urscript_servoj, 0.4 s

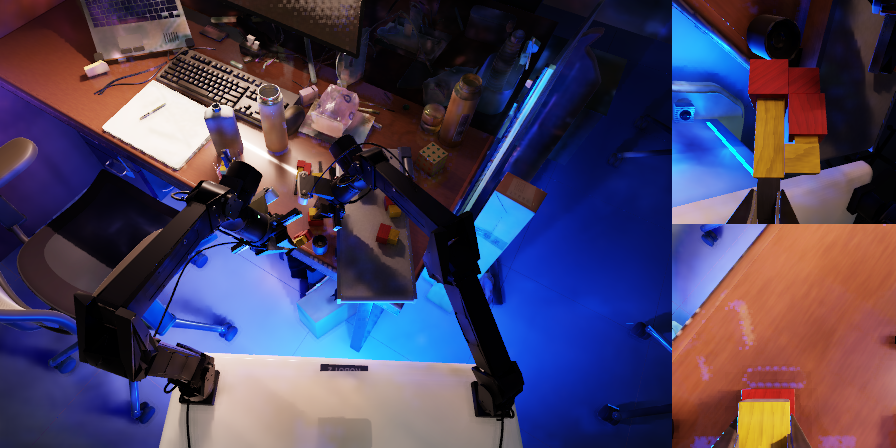R joints 35 142 130 -58 -29 -56, 407 84 45, -5 58 -81, 99 11 1, 22. L joints -18 80 68 -60 29 -37, 259 130 141, 9 -54 -84, 24 -80 55, 11. Camera -137 27 897, 52 1 -86, 4 -100 1
servoj([0.6113, 2.4703, 2.2676, -1.0131, -0.5077, -0.9800]) # right
rq_move(192) # right
servoj([-0.3088, 1.3967, 1.1936, -1.0395, 0.5026, -0.6462]) # left
rq_move(224) # left

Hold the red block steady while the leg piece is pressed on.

servoj([0.6147, 2.4724, 2.2550, -0.9946, -0.5458, -0.9838]) # right
rq_move(227) # right
rq_move(255) # left
